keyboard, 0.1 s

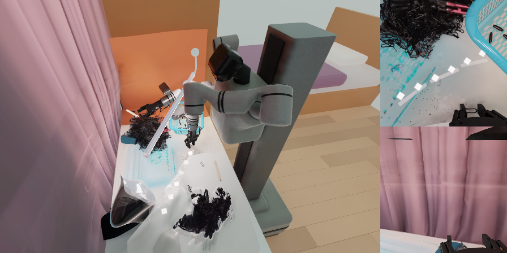R -289 703 896, -86 27 -44, -45 1 89, 62. L 6 800 738, -4 100 6, 71 -1 70, 27. Camera 840, 0 67 74, 100 0 0

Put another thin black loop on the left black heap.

L> d3 s12 k1 l1 x27
